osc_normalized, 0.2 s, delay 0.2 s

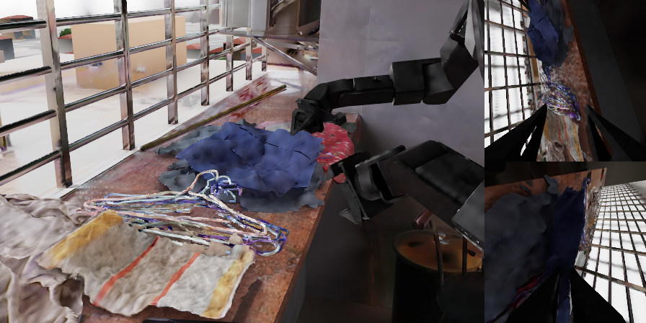R 429 -282 117, 30 84 -45, 16 42 89, 14. L 249 151 135, 64 -55 -53, -51 21 -83, 62. Camera 132 1018 492, 31 -90 -32, -95 -32 0

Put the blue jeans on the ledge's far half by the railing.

[0.000, 0.003, -0.003, 0.000, 0.000, 0.000, 1.00, 0.000, 0.000, 0.000, 0.000, 0.000, 0.000, -0.22]
